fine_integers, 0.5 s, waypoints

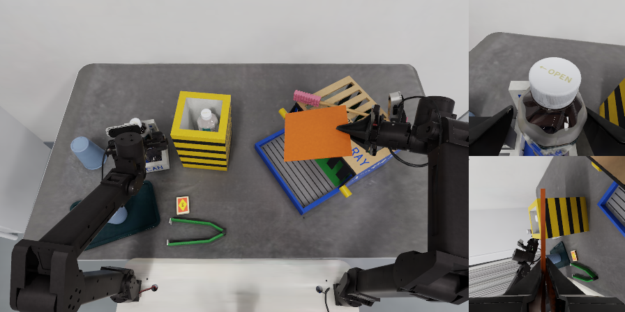R 349 -238 321, 39 84 -38, -17 -34 -93, 4. L 422 295 153, 85 18 -50, 21 -98 1, 75. Camera 2 8 893, 43 1 -90, 2 -100 0
34893,-23750,32056,-19182,4288,-2745,389,42191,29546,15346,-26280,-2876,-15139,7458

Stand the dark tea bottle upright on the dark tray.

34875,-23798,32020,-19042,4305,-2751,0,42288,29445,15458,-26260,-2705,-15221,1733
